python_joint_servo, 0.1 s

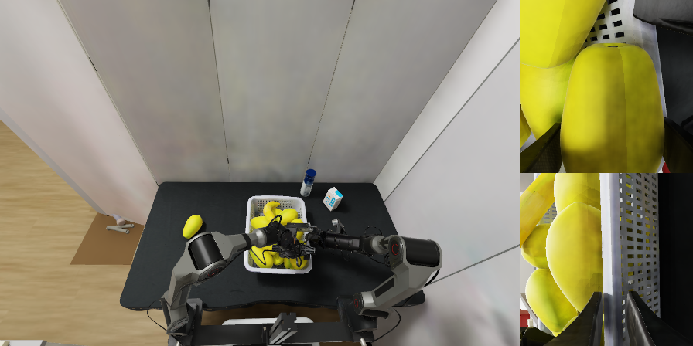R joints -8 95 -22 95 53 -79, 260 -166 104, 38 77 -52, -3 -55 -83, 14. L joints -61 113 -77 -19 37 -33, 184 -112 107, -1 -43 -91, -25 -88 41, 67. Camera -125 70 977, 64 -3 -76, -2 -100 3
right.servo_j([-0.147, 1.656, -0.376, 1.660, 0.930, -1.385])
right.gripper.move(0.014)
left.servo_j([-1.065, 1.978, -1.336, -0.329, 0.647, -0.575])
left.gripper.move(0.067)

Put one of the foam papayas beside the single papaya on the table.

right.servo_j([-0.148, 1.654, -0.374, 1.658, 0.918, -1.375])
right.gripper.move(0.005)
left.servo_j([-1.035, 1.874, -1.322, -0.310, 0.741, -0.580])
left.gripper.move(0.045)
